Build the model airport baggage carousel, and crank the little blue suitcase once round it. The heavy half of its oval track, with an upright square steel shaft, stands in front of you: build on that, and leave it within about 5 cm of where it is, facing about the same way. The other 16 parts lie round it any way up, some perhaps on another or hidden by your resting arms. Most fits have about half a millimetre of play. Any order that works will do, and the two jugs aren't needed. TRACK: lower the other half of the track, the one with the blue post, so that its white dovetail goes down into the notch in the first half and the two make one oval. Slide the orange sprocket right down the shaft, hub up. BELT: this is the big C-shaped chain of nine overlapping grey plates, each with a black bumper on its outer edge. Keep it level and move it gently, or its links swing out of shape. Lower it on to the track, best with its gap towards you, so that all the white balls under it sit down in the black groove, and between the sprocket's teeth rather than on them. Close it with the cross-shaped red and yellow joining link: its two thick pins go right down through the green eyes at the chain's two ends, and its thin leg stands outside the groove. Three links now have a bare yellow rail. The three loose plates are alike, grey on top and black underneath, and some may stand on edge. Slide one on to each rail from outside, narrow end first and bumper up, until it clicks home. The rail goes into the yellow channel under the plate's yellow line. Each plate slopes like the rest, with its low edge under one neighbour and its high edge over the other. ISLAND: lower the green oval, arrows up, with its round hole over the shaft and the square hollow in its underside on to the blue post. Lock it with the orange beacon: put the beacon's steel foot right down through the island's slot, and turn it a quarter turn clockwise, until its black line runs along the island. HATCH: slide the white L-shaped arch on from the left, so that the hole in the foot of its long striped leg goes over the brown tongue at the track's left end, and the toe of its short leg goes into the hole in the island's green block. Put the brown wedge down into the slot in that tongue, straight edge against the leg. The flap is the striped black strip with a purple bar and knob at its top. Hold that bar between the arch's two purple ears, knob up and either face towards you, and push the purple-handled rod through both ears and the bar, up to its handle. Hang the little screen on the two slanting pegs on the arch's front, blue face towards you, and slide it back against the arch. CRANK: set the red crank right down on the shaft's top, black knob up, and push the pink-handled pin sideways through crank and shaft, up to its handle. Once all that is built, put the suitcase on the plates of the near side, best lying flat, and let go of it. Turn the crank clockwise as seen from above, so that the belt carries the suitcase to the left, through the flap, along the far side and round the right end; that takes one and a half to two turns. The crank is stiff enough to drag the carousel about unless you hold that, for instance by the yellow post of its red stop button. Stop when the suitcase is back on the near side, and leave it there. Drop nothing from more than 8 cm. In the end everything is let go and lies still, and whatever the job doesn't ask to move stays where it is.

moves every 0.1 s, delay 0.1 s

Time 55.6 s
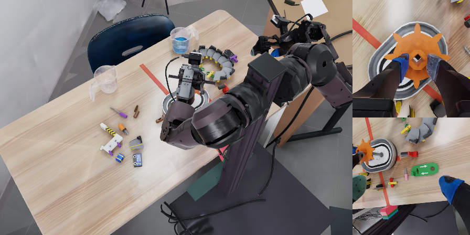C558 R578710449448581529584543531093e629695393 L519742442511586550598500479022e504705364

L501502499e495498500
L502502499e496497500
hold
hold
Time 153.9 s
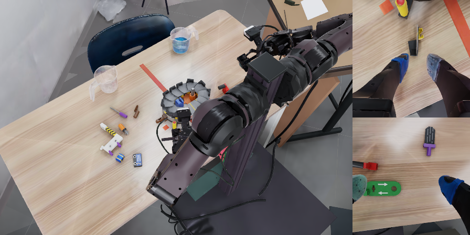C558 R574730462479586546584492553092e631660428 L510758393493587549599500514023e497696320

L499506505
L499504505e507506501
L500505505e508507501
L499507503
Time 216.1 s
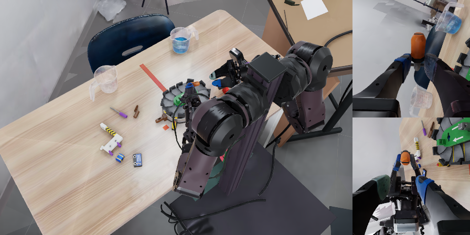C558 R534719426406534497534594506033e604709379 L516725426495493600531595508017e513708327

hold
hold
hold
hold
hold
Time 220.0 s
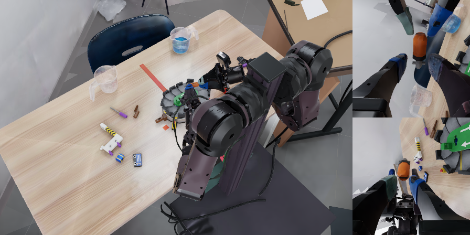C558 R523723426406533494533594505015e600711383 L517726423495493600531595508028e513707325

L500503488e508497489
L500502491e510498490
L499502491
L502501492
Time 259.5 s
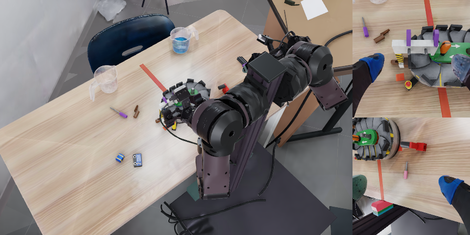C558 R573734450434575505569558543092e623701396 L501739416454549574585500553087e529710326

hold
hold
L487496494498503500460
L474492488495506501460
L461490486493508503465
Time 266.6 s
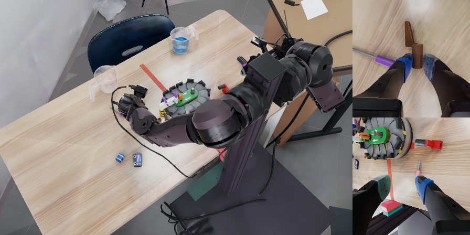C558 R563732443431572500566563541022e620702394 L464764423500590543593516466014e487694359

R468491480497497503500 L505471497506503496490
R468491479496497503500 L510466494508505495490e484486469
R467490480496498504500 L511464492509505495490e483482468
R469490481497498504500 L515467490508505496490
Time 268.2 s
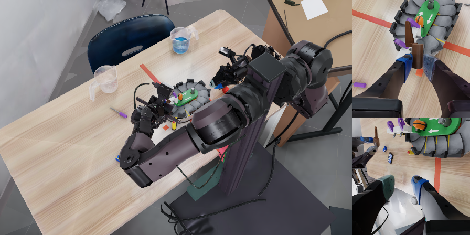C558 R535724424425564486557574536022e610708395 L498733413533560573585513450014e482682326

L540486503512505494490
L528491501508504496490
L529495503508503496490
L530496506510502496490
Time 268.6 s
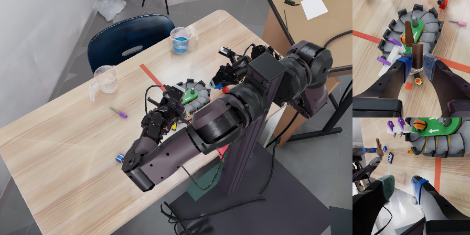C558 R535724424425564486557574536022e610708395 L506732412537552577584517449014e483683325

L536497505509504494490
L528497505508503495490
L518495505506502497490
L513497505504501497490
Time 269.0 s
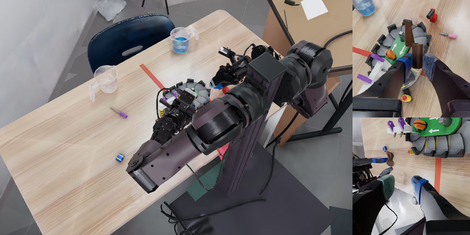C558 R535724424425564486557574536022e610708395 L517733413543544579582517446014e485687326

L511498506504501498490
L512499506504501498490
L510498506504500498490
L508498505503500498490
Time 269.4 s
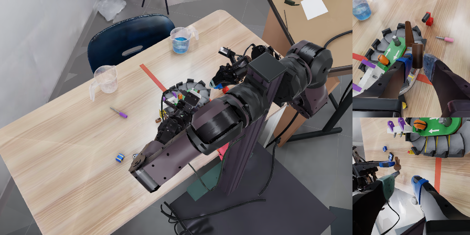C558 R535724424425564486557574536022e610708395 L521735414544542580582518446014e486690327

L508497505503501498490
L507497505504500498490e507509500
L507497506504500498490e508509500
L505496505503500497490
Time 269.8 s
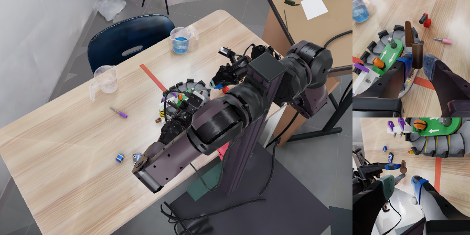C558 R535724424425564486557574536022e610708395 L523737414544540580582519446014e488692328

L503493504502500498490
L500492504
L500493504
L500492504503500499490
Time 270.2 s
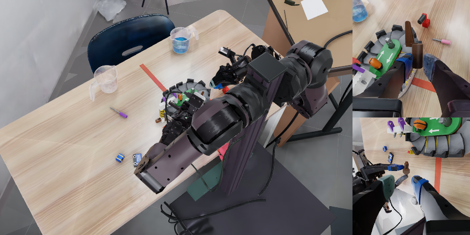C558 R535724424425564486557574536022e610708395 L524737414544540580582518445014e489693328

L500492504503500499490
L500494504
L500496502
L500497502
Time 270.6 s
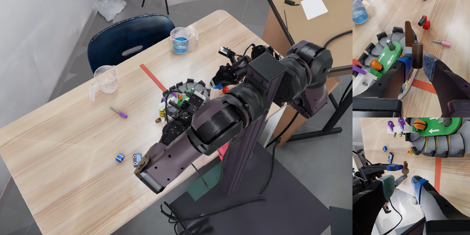C558 R535724424425564486557574536022e610708395 L524736415545539580582518446014e489693328

L500498501
hold
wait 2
R495505498499501501500
R489510497
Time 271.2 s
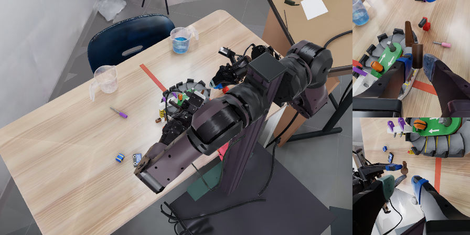C558 R534724424424564487556574536022e609708394 L524736415545538581582519446014e489693328

R492509496
R493507497499500501500
R492508499
R491509498
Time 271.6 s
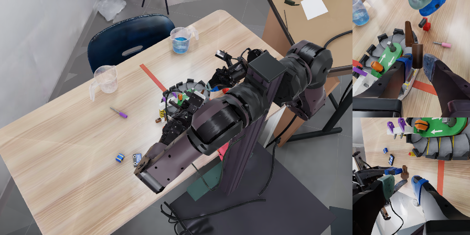C558 R531728423424563487556575535022e607709393 L524736415545538581582519446014e489693328

R494505499
R496504499
R495505499
R494506499
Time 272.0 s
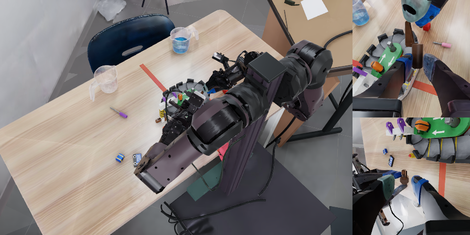C558 R529730422424563487556575535022e606710393 L524736415545538581582519446014e489693328

R494505499
R494505499
R497504499500500501479
R499502500499500501479
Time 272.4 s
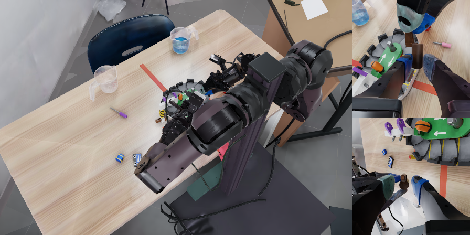C558 R526731422423563487556575535008e605710393 L524736415545538581582519446014e489693328

R501502500499500500492
hold
hold
hold
hold
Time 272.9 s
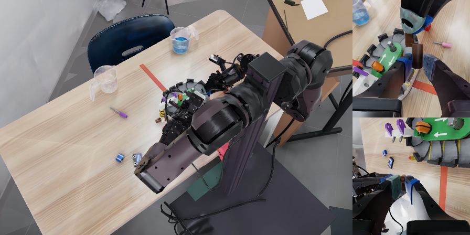C558 R526731422423563487556575535004e604710393 L524736415545538581582519446014e489693328

hold
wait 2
L500500500500500499514
L500500500500500499512
L500501500500500500509
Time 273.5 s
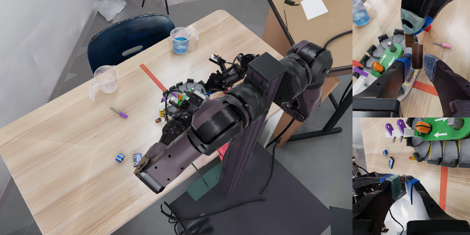C558 R526731422423562487555576535004e604710393 L524735415545537581582518446025e489693328

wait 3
L498498496
L495496491
L492495487
L491496486
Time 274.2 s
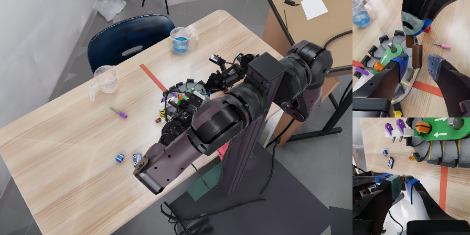C558 R526731422423562487555576535004e604710393 L523734413545537581582519446025e488691326

L494497490
L495498492
L496497492
L495497492
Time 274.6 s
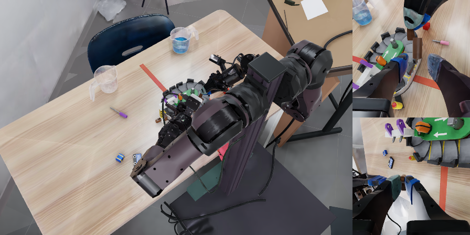C558 R526731422423562487555576535004e604710393 L521732410545537581582519446025e487688323

L495498492
L496498493
L496498492
L496498494
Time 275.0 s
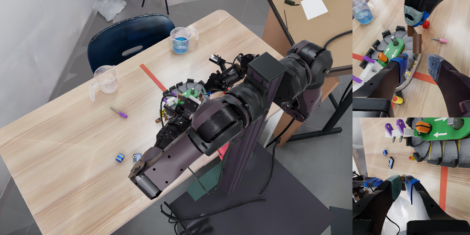C558 R526731422423562487555576535004e604710393 L520731407545537581582519446025e486686322

L497500497
hold
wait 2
R499501499500503504497 L499500499498497496505
R498501497500506508497 L499500498496494491505
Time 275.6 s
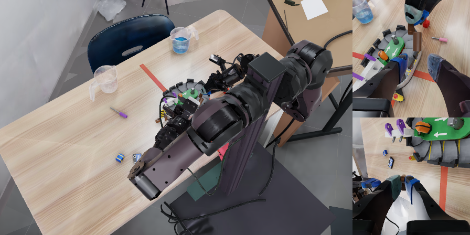C558 R526731423422561488554576535004e605710391 L519731407545537582583516447027e486685321

R499503493497508511497 L498500498495492488500
R499504491496510513497 L497501498494491486500
R500506491496511514497 L498501497493491486500
R500507490496510514497e513491479 L498501497493490486500
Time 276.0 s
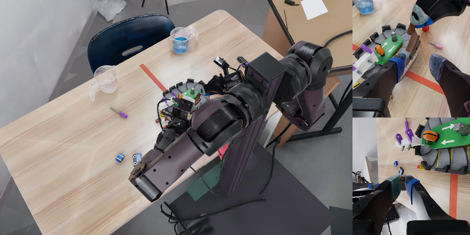C558 R525731421410544499542586528004e606709382 L519731406541535584590495458030e487685320

R500508490496511514497e513491485 L498500497494490486500
R501509488497509513497 L497501497494490486500
R501508488496509513497 L497502497493490485500
R499506489496509514497 L497501498493490485500
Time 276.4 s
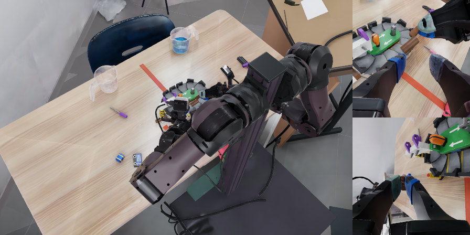C558 R525733419404524512526594522004e609706376 L518731405537533587592471472030e488684318

R498506490496509514497e502497494 L498501498494490486500
R498506490496510514497e503499500 L497501497494490486500
R499506490498506511497 L498502497493490486500
R499506492498505508497 L497501497493490486500
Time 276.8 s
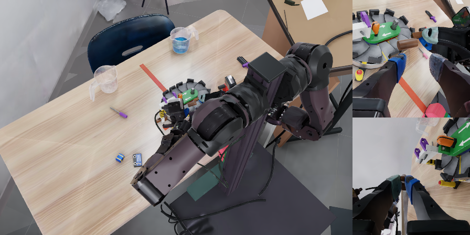C558 R524734416403505524509598517004e608705373 L517731405531534589586450489030e489684317

R499503496498503505497 L498501497494491485500
R498501496e508501510 L498502497493490486500
R498500498e512501515 L498501497493490486500
R499501497 L499500497494491485500
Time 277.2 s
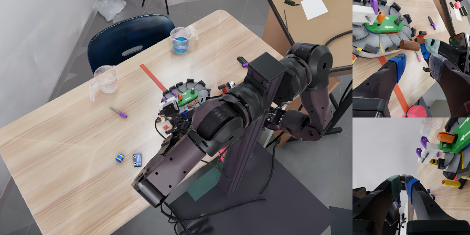C558 R524735415404500528504599514004e608705374 L516730404526535590573432505030e490684315

L498501497493490486500e508503492
L498502497493490486500e511504491
Re507500510 L499501497494490484500
Re507500511 L501502497493491484500
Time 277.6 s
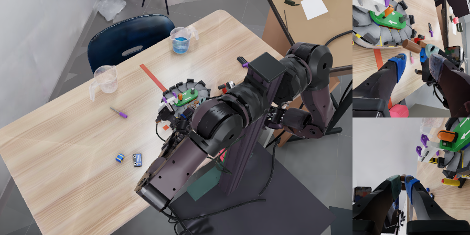C558 R524735415404500528504599514004e610706376 L515731403522539589557421520030e496686312

L499502496493488483500
L501503495493488482500
L499501497494487483500
L498500498495487484500
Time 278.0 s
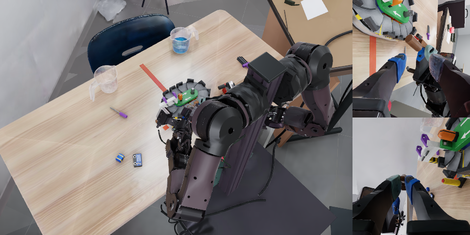C558 R524735415404501526505599514004e611706378 L515731402518543588534413535030e515695307

L499499498495488484500
Re504500507 L499500498494489483500e543513511
Re504500507 L498499499495489484500e539512514
L497498500495488485500
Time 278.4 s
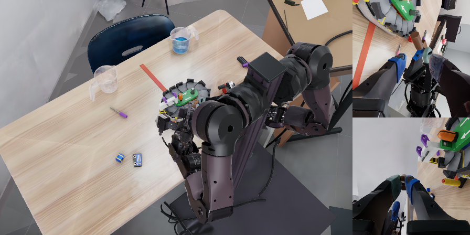C558 R523735415404501526505599514004e612706379 L515731401515547587508412546030e530700310

L498498500495489485500
L499498499495490485500e525507515
L498498500496491487500
L498498501497492490500
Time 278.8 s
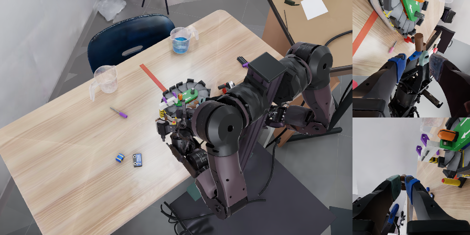C558 R524735415404501527505599514004e612706380 L514731400512552584481418554030e539702314

L499498501499496495500
L499498502e508503507
Le506502506
hold
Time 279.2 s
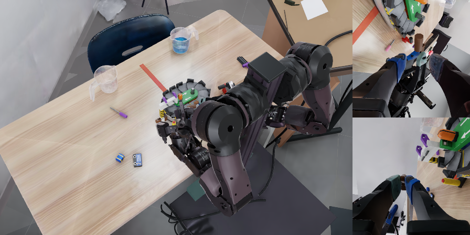C558 R524735415404501527505599514004e612706380 L514731400512552585478418553030e542703316

hold
hold
L500504507
L501508513500501500500
L502506510
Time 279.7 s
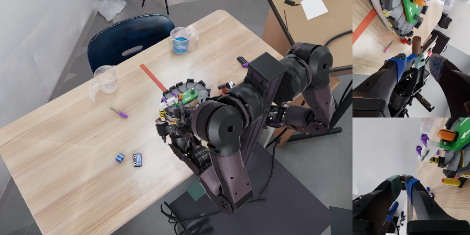C558 R523735415404501527505599514004e612706380 L514732403512552585478418553030e542704319

L501504510e508507517
L501506510e510507520
L501504512501500499500
L501502506
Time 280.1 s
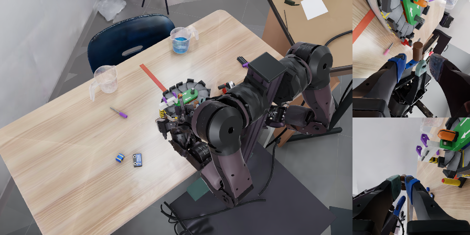C558 R523735415404501527505599514004e612706380 L514734406513552584479418553030e543706323

L502502505
L502504506
L502504508
L502503508e503503509
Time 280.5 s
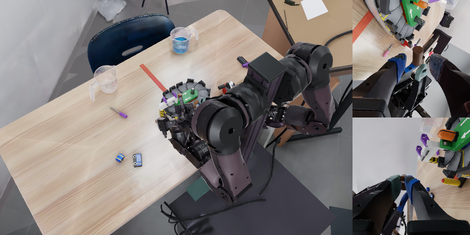C558 R523735415404501527505599514004e612706380 L514736408513552584479418554030e543707326

L502503507e504502509
L502501505500500499471
L501501502500500500471
L501500501500500500485
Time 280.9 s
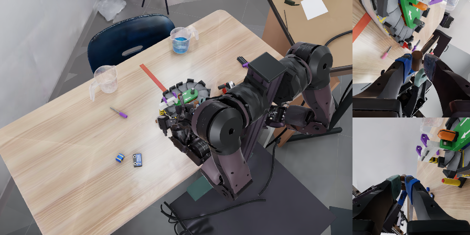C558 R524735415404501527505599514004e612706380 L514736410513552584479418554013e544708328

L502500501500501500488
L502500501500501500488
L501500500500500500488
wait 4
R500500500500500500514
R500500500500500500512
R500500500500500500508
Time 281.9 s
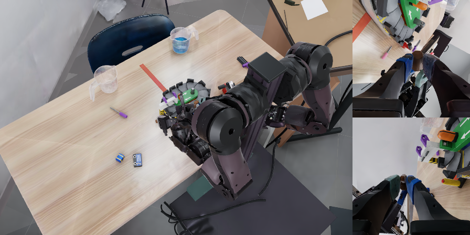C558 R524735415404501527505599514015e612706380 L515736410513552584479418554013e544708328

hold
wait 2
R506500499
R511500497
R516500495
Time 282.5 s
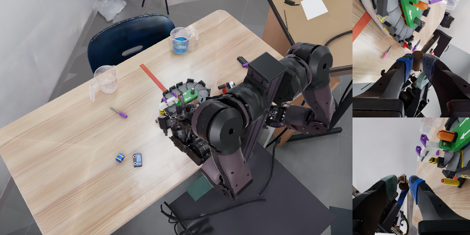C558 R525735414403501526505599514015e613705380 L515736410513552584479418554013e544708328

R516500496
R512500498
R510500498
R510498498
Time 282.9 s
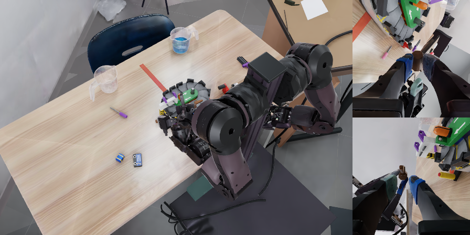C558 R529735413403501526505599514015e616703379 L515736410513552584479418554013e544708328

R510499499
R510499499
R510499499
R510499498
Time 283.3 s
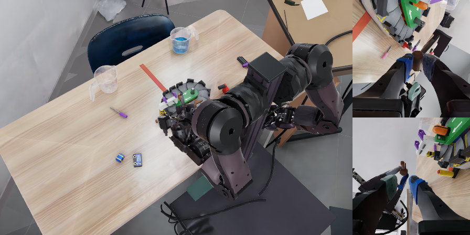C558 R532735412403501526505599514015e618702379 L515736410513552584479418554013e544708328

R507499499
R504498500
R502498501
R502498502
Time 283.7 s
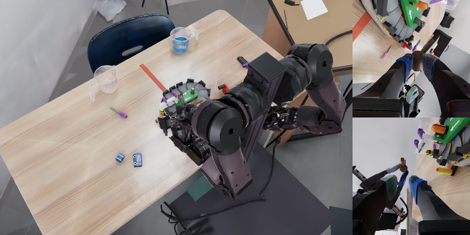C558 R534736411403502526505599514015e620701378 L515736410513552584479418554013e544708328

R502498502
R502498501
R501499500
hold
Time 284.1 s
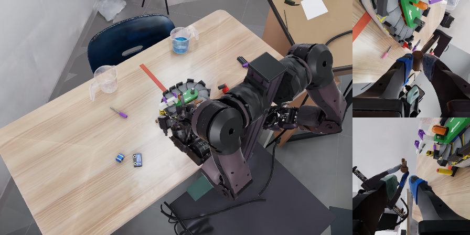C558 R534735412404501526505599514015e620701378 L515736410513552584479418554013e544708328

hold
hold
R507500507501499495540 L491501496502503505490
R514500514502497490540 L481502492503505509490
R522501521503495486540 L472506488503506513490
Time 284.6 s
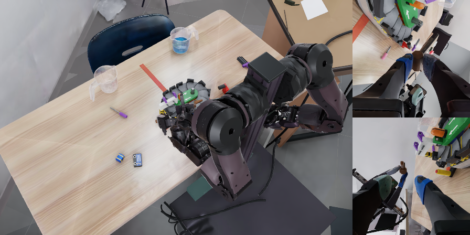C558 R537735415404506526511598515049e623699381 L512737408513550585486416552014e542708327

R526501523504493484540 L471505490504507516490
R528501524505492482532 L473506491504507517490
R528500524505492482515e514486508 L475504493504507517490
R528501523504492482500e503495492 L477505494504507516490e489502502
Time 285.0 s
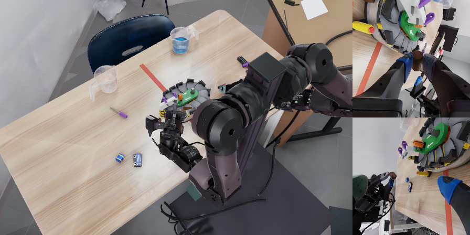C558 R547735424405528516532592524092e630693387 L502738405511546588512412545014e535709324

R528500526503496484500 L478505495504507517490e490503505
R527499527503496484500 L479505496504507516490
R526499526504495484500 L480504497505507516490
R526498528505494484500 L480504498505507517490
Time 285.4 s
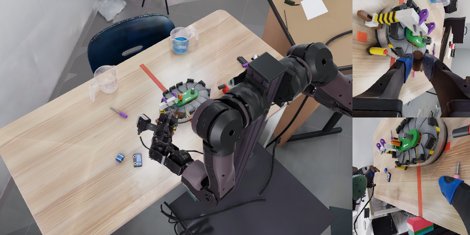C558 R559735434414550511551581529092e631692388 L495740404511542590538414535014e530709324

R525498528504493483500e501501518 L481505499504507517490
R525497530505494484500e499502519 L482504500504507517490e488502506
R525498531505495485500 L484504500504507516490e488502505
R521499526504496487500 L484503502505506516490
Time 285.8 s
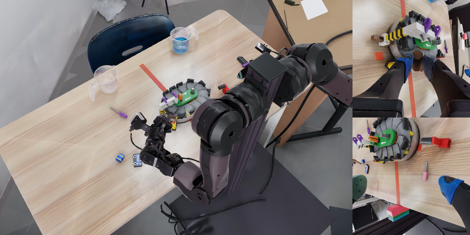C558 R568734444426567505564567539092e632692394 L489742403512538592561424524014e525710325

R518499523504497488500e496503515 L485504502505507517490
R510499513502498493500e491511504 L488504504505507516490
R501497508 L489504505505507516490e469490490
R498499503 L491503506505507516490e454480480
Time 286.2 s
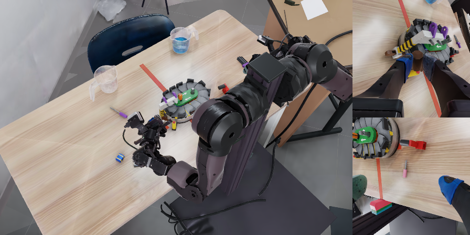C558 R573734449434575505569558544092e631692398 L484742405511531594578439511013e518708326

Re489513495 L493507501502510518490
Re486516493 L493508502502510518490
R497498502500502502500 L493505505503509518490
R499499501 L495504507503509518490
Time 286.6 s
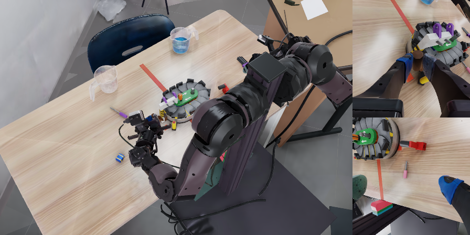C558 R573734450434575505569558543092e628696397 L482745406515530594592461498013e504703323

L496502509505508517490
Re486514495 L497503510505508516490
Re484515494 L498502511505507515490e486497513
R496498501 L502501513504506513490e487496511
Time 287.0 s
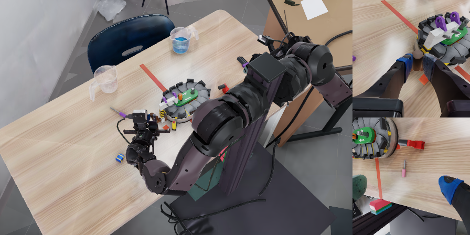C558 R573734450434575505570558542092e626698396 L482746410519527594597483486013e500702326

L503502510503505511490
L499500508503503508490
L500503507502502506490
Re492507498 L502503507502501504490e493497508
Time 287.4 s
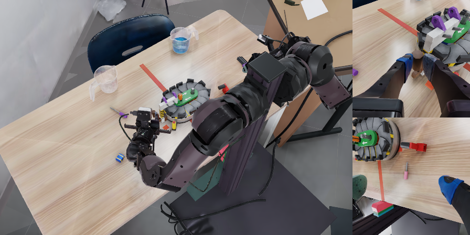C558 R573734450434575506570558542092e625699396 L482748412521527594598496479013e497701330

Re492506498 L503504506501501503490e492497507
L502505505500503504490
L496502503501501504490
L497500502
